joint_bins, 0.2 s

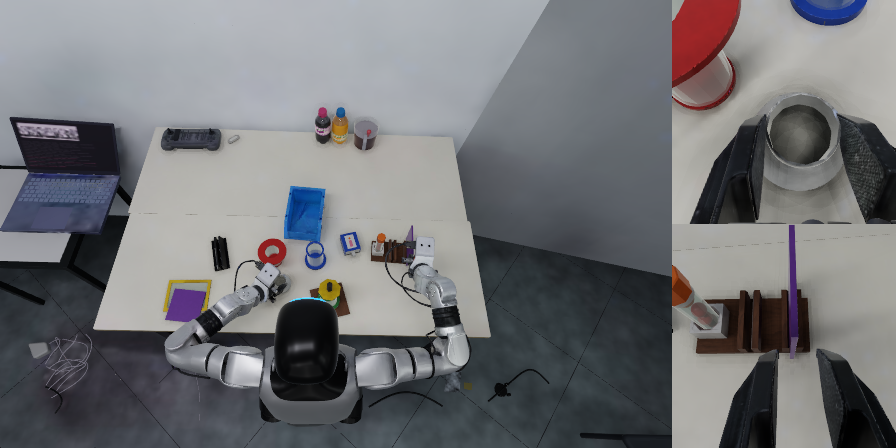R joints -21 -74 -5 -6 96 59 -29, 330 -293 131, 70 -4 -72, -7 -100 -1, 22. L joints -26 66 -40 -23 -62 30 6, 287 113 36, 59 -47 -65, -62 -78 -1, 39. Camera -102 -35 1129, 48 -2 -88, 0 -100 2

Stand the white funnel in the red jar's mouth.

128 128 128 128 128 128 128 84 128 129 130 127 126 128 128 0
